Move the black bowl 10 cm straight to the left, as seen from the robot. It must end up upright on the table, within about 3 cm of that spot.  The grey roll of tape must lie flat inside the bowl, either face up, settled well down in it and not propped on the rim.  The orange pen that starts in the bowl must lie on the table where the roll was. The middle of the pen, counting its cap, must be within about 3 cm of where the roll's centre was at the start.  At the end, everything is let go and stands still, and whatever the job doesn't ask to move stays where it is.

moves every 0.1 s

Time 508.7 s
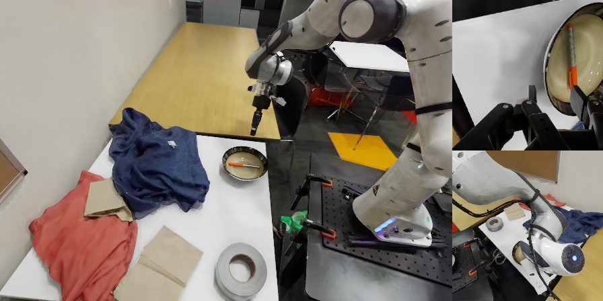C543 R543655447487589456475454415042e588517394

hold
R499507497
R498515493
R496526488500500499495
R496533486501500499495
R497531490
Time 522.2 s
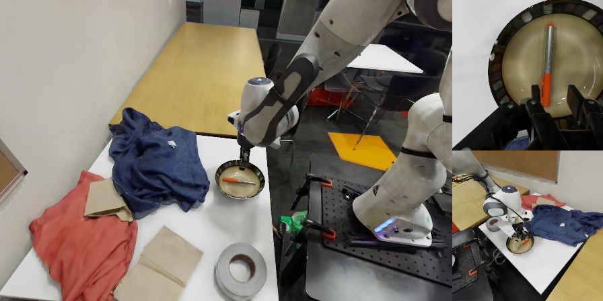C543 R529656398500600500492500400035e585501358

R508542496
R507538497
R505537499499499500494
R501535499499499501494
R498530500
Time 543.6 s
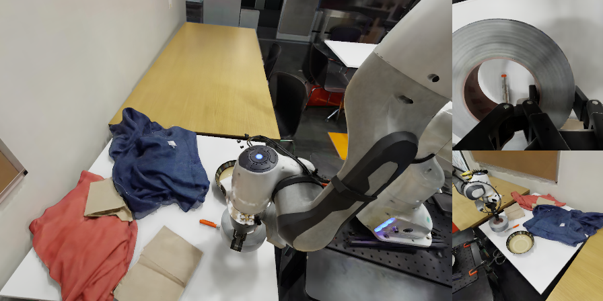C543 R523656325503600503470504405041e590499326

R499494543500497503490
R498494536500497503490
R498494538500497503490
R498494539500497503490
R498495544500497503490
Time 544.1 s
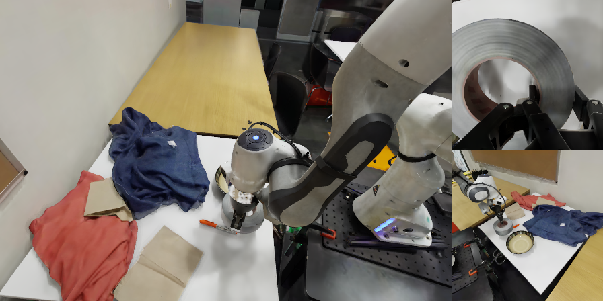C543 R523656340504600504470505405041e588499331

R498495535500497503490
R498495537500497503490
R498495539500497503490
R497495544500497503490
R497495536500498503490
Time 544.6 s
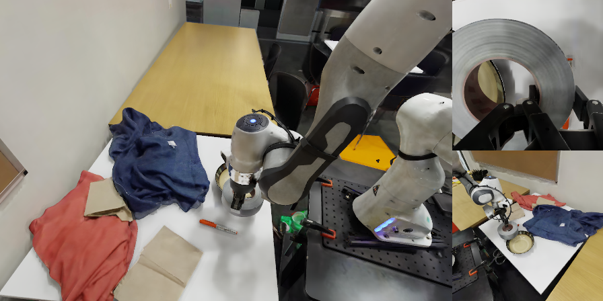C543 R524656355505600505470506405041e587499337

R497495538500498504490
R496495540500497504490
R495495545500497504490
R495495536500497503490
R494500538500497503490
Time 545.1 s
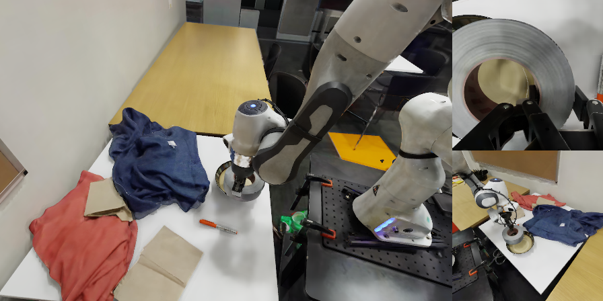C543 R525656369504600505470506405041e586499343

R492504539500497503490
R491508540500497503490
R490518532500498503490
R489525522500498503490
R488529513501498503490
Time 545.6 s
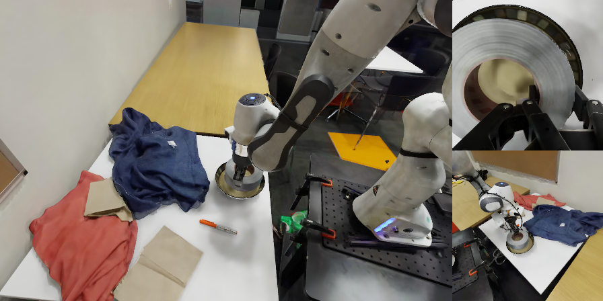C543 R526659381505600505471506405041e583501349

R487524506501498503490
R487522503500498504490
R487518503500498504490
R488516504500499504490
R489512505500499504490
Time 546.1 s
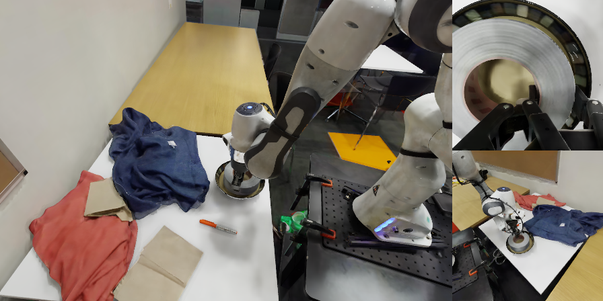C543 R525665381505600505472506404041e578505350

R490512504500499504490
R490512504500499504490
R490511503500499503490
R490510504500499503490
R490510503500499504490
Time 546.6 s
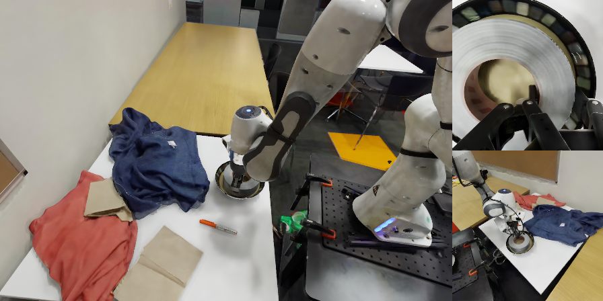C543 R525668381505600505472506404041e576507350

R490509503500499504490
R491508503500500504490
R491507504500500503490
R491506504500499503490
R491505503500499503490
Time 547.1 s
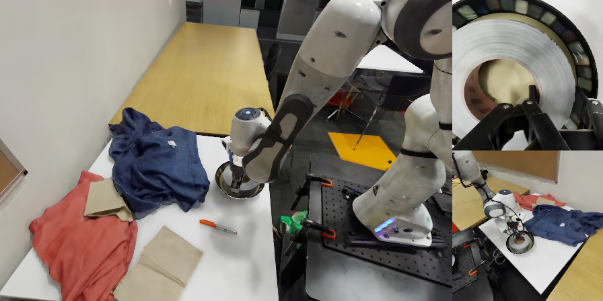C543 R525669381505600505472506404041e575508351

R492504503500499503490
R492504503500499503514
R493504503500499503508
R495503502500500502508
R498503501
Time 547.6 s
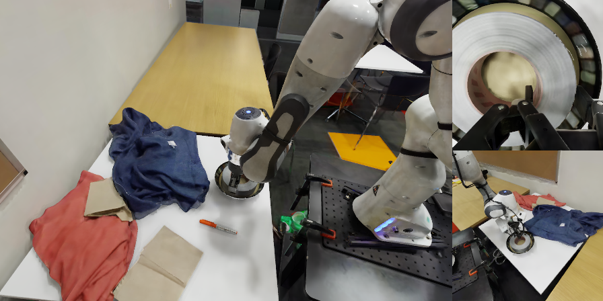C543 R522669382501600505472505404048e575509351

R501504499
R502504498
R502503498
R501502499
hold
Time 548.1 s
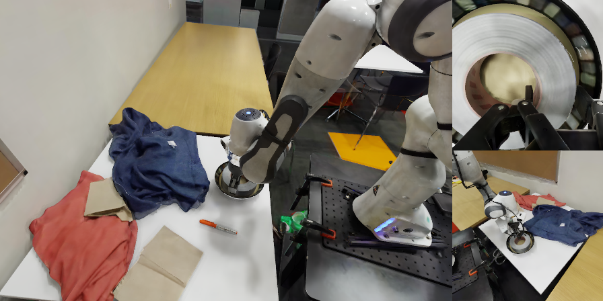C543 R523670382502600505472505404048e574509351

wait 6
R500490500
R500480499
R499461496
R499444491
R496445476498500500500
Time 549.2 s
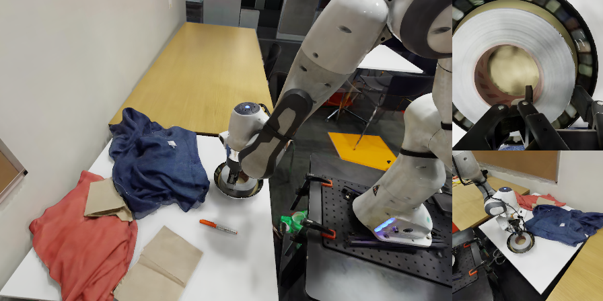C543 R519663382500600506472506404049e577506349

R494451463497500500500
R500465459497500498500
R501481458497500497494
R499492458498501497494
R498498460498501497500
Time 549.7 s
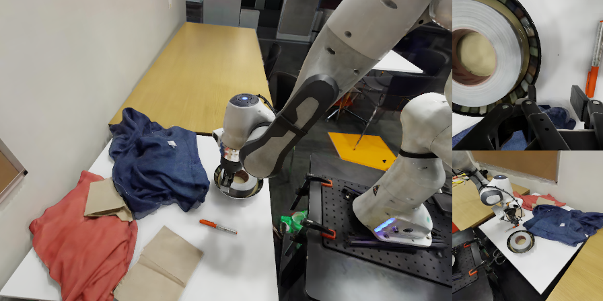C543 R514653368498600503473502404042e584500344

R495500460498501497500
R492500463498501497500
R492501468499501497500
R493502474499501497500
R496503481500501497500
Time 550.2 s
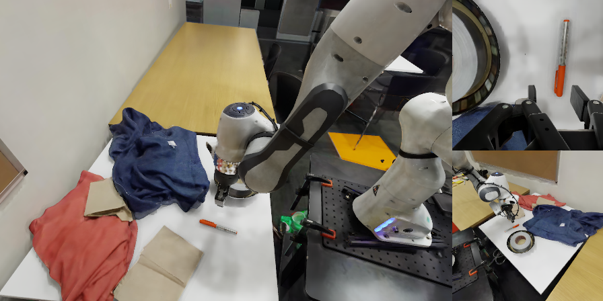C543 R509653355497600501473500404042e584501340

R497504485500501497495
R499503487500501497495
R499503488500501497500
R500502488500501497500
R500502488500502497500
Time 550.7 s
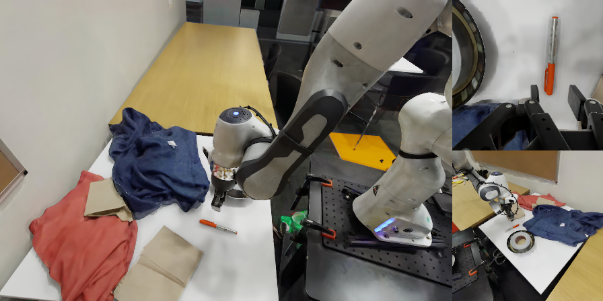C543 R507654351497600500473500404037e583502339

R500502488500502497500
R501502488500501497500
R502502491500501496500
R503501494500501496500
R504501497500501497500
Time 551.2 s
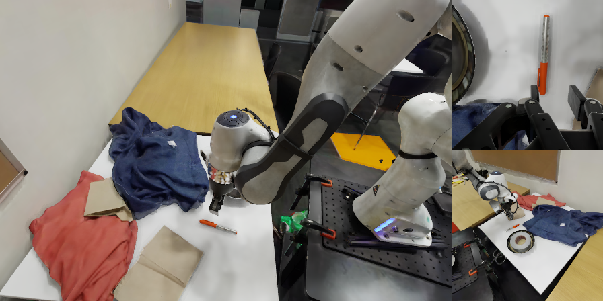C543 R506654348497600500473499404037e582502338

R504501498500501497500
R505501498500501497500
R505501498500501497500
R504500498
R502500499
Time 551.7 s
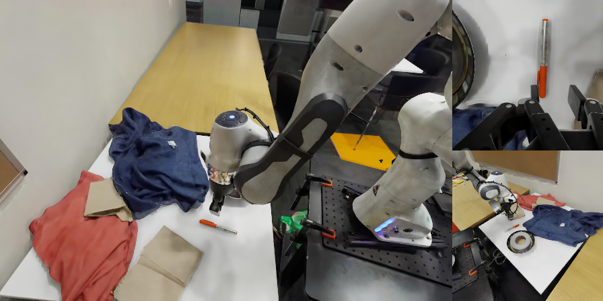C543 R507655348499600500472499404037e582502338

hold
hold
hold
hold
R503509499
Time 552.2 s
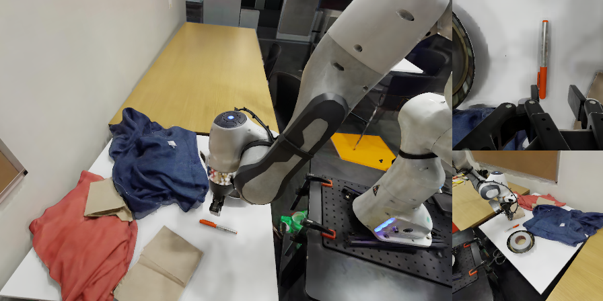C543 R507655348500600500472500404037e582503337

R505519498
R508533497500499500495
R508543497500499501495
R505543499
R502545501
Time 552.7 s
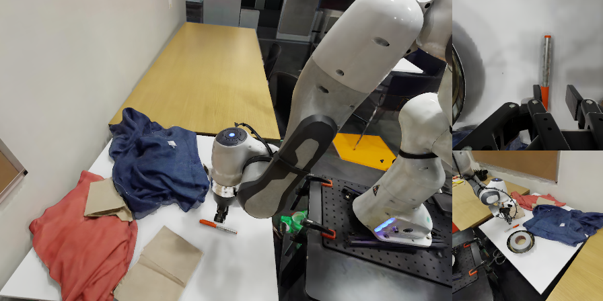C543 R512666346503600501473502404032e576508337

R499545502499500503500
R496539502499500504500
R494533503499500504500
R493525503499500504500
R493518503499499503500
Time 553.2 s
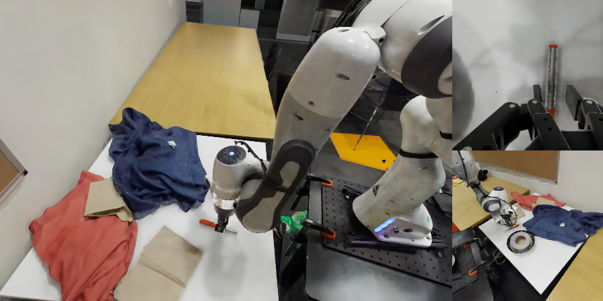C543 R513679346503600501472502404032e569517337

R493512503499499503500
R493509503499499504500
R494506503499499504500
R495505503499499504500
R496503504499500504500
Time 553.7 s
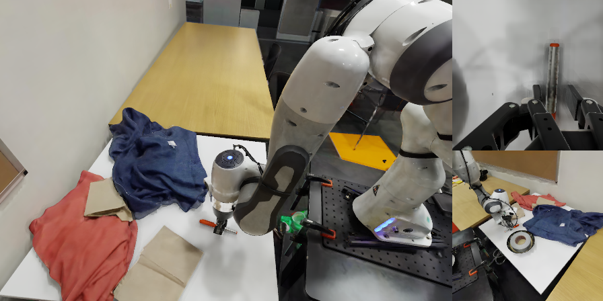C543 R512682345503600501473502404032e567519338

R496502504499500503500
R497501504499500503500
R497501503499499503500
R497501503499499503500
R499501502
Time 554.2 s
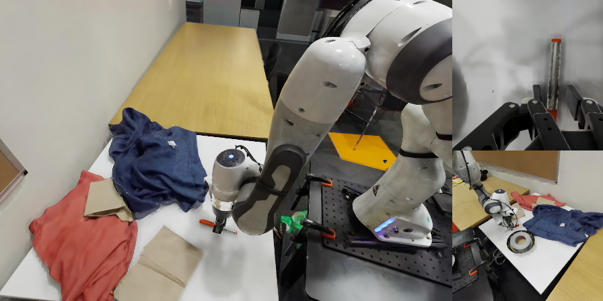C543 R511682346501600500473500404032e566520338

R501501501500499501467
R501500500500499500467
R502499499500500500471
R502499499500500500481
R502499499500500500488
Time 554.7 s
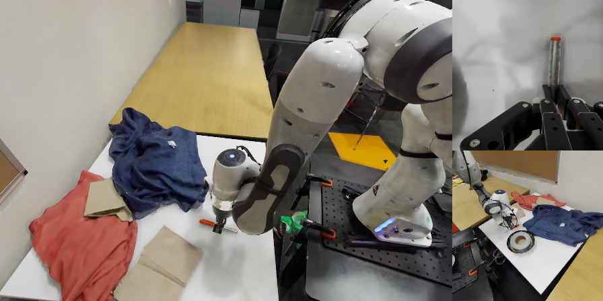C543 R511682346500600500473500404012e566520339

R502499500500500500488
R502499500501500500488
R502499500
R502499500
R502499500
R502499500
R502489499
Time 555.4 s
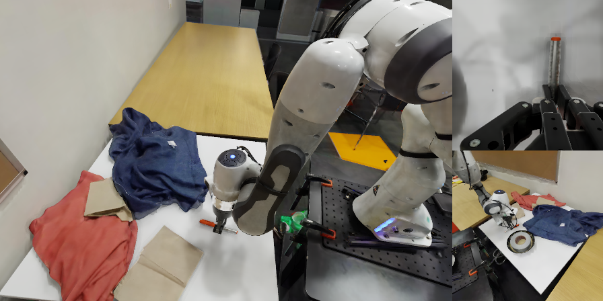C543 R511682346499600500473500404012e567520339

R503480497
R504466493
R505453490
R506460491
R507470493499502498490
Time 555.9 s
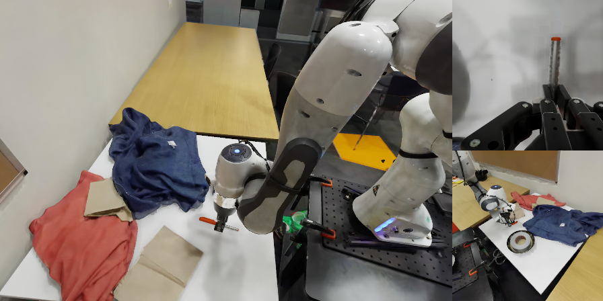C543 R511673344497600501475500403012e571514336

R507483497499502497490
R506491501499502497490
R504495502499502497490
R502496501499502497490
R501495500
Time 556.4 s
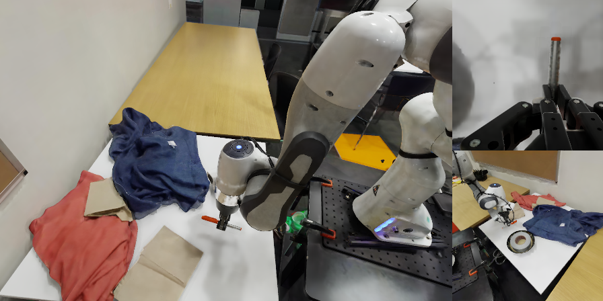C543 R513671344499600500473500404012e573511336

R499495500
R498496500
R498499500
hold
R499502500
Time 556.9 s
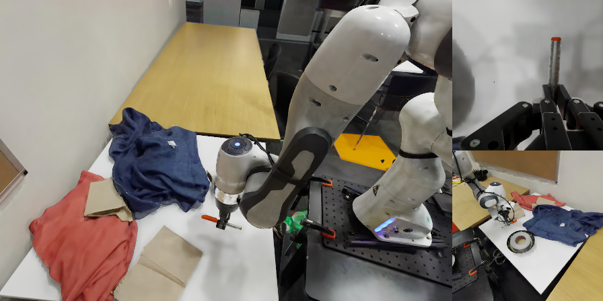C543 R513670343500600500473500404012e574510336

R499502501
R499502501
R499502501
R499502500
R499502500
R499502500
R499502500
R499502499
R499502499
R499502499
R498502499
R498501499
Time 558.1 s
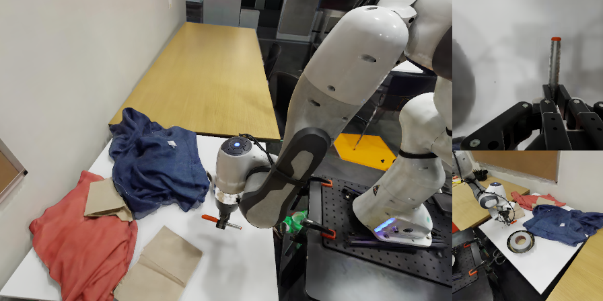C543 R512670344500600500473500404012e574510336

hold
hold
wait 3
R505499492
R509499483
R515499471
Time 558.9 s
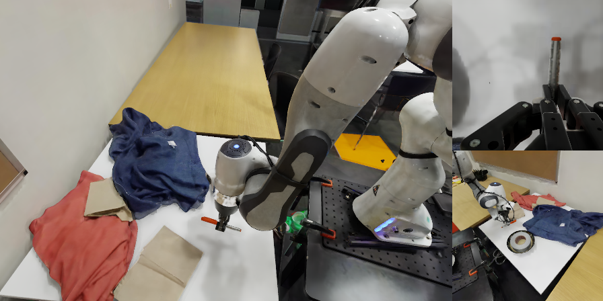C543 R513670341501600499473499404012e574511335

R521498462
R523496462
R524494461
R524492461501501503490
R525490460501502503490
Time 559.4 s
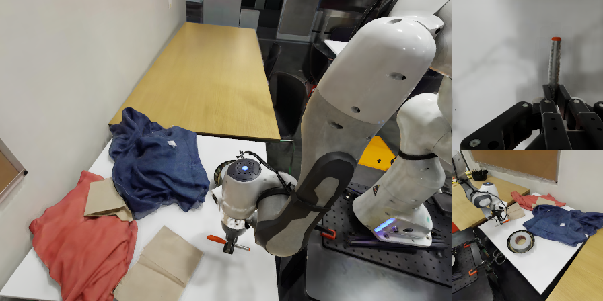C543 R519672326503600499474500403012e576510328

R520490473501502503490
R519494473501502503490
R519499474501502503490
R519502473501502503490
R515502480500502503490
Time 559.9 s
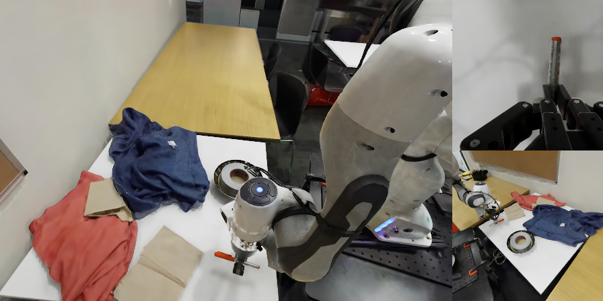C543 R526672313503600500474500403012e579510322

R512508486500502503490
R508513493501503503490
R506516497501503503490
R504515498501502503490
R502514498501502503490
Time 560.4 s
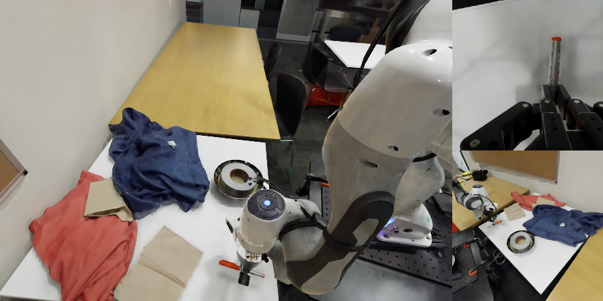C543 R529677310503600500474500404012e578512320

R499512499501502503490
R497511499500502503490
R497509499500502503490
R497509500500502503490
R497509501500502503490
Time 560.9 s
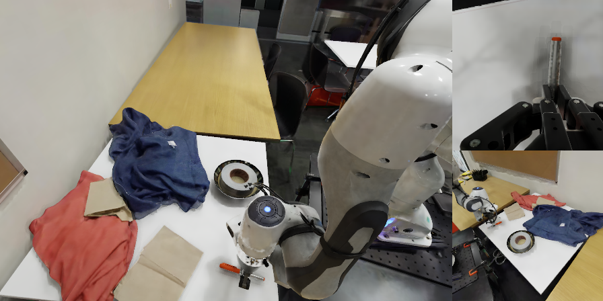C543 R530680309503600500474501404012e575515319

R497508502500502503490
R497507502500502503490
R497504502500502503490
R496502502500502503490
R497501501500502503516
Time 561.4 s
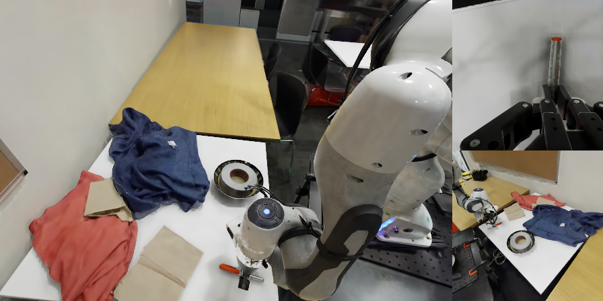C543 R529682309503600500473501404012e574517319

R497500501500502503516
R497501502500502503516
R499501502501501502508
R500501502
hold
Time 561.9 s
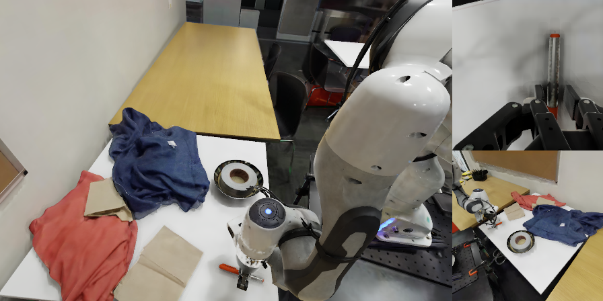C543 R529682309500600500471500404028e574517318

hold
hold
R500499502
R500499503
R500499502
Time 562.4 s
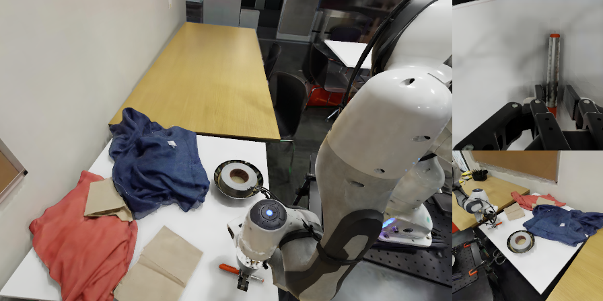C543 R529682309500600500472500404028e575517318

hold
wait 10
R501487500
R501474500
R502450500499500500516
R503430498499500499516
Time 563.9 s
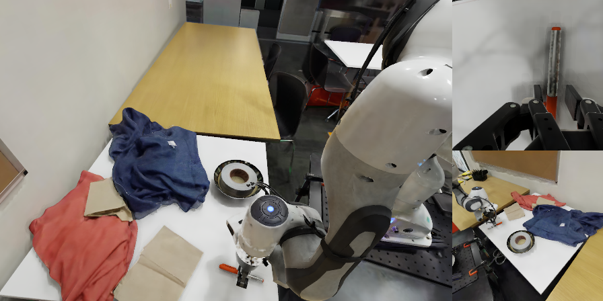C543 R527677310499600501472501404035e579513318

R506415497499500499540
R508407497499501499531
R511431497499501498540
R513439499499501498537
R512445502499501498529
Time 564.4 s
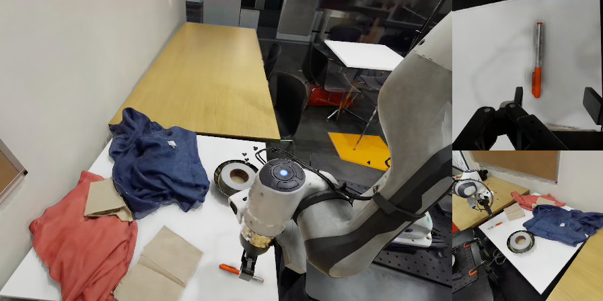C543 R527651308499600500473500404072e597496323

R509461504500501499520
R507474503500502499511
R506487502
R505494503
R503497502
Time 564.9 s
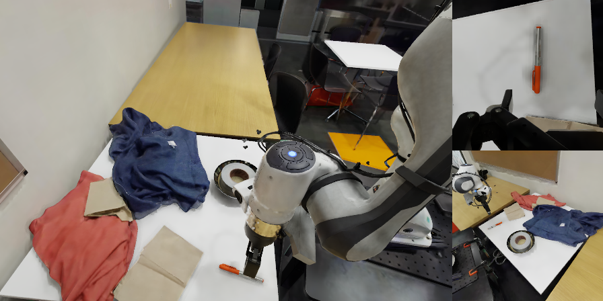C543 R528643309500600499472499404088e603491328

R501497502
R500496501
R500496501
R500497500
R500498500
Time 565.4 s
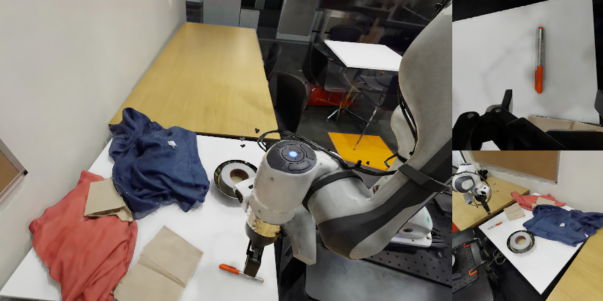C543 R529642309500600500471500404088e603491329

hold
hold
hold
hold
hold
